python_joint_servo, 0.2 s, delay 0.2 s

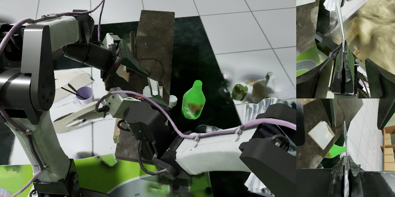R joints 66 97 38 36 45 -44, 282 65 118, 91 31 -27, 38 -40 83, 3. L joints 9 101 69 -53 59 -21, 309 123 150, 17 -84 -52, 36 -44 82, 59. Camera -120 0 701, 56 12 -82, 21 -98 0
right.servo_j([1.154, 1.698, 0.669, 0.634, 0.787, -0.760])
right.gripper.move(0.003)
left.servo_j([0.153, 1.767, 1.196, -0.917, 1.022, -0.367])
left.gripper.move(0.059)

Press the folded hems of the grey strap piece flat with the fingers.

right.servo_j([1.005, 1.770, 0.548, 0.895, 0.441, -1.140])
right.gripper.move(0.000)
left.servo_j([0.168, 1.768, 1.211, -1.031, 1.025, -0.304])
left.gripper.move(0.060)
